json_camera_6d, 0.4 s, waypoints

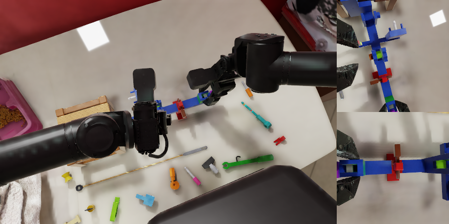R 125 -56 887, -25 31 92, -31 -92 23, 30. L -37 20 748, 4 -6 100, 100 -7 -4, 31. Camera 942, 0 -24 -97
{"right": {"position": [0.125, -0.056, 0.887], "rotation": [-0.919, 0.224, -0.324, -0.306, -0.924, 0.229], "gripper": 0.030}, "left": {"position": [-0.037, 0.020, 0.748], "rotation": [-0.075, -0.996, -0.054, 0.996, -0.073, -0.042], "gripper": 0.031}}

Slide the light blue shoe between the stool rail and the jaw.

{"right": {"position": [0.121, -0.053, 0.889], "rotation": [-0.917, 0.223, -0.330, -0.306, -0.924, 0.227], "gripper": 0.000}, "left": {"position": [-0.057, 0.051, 0.750], "rotation": [0.205, -0.975, -0.089, 0.969, 0.215, -0.125], "gripper": 0.030}}
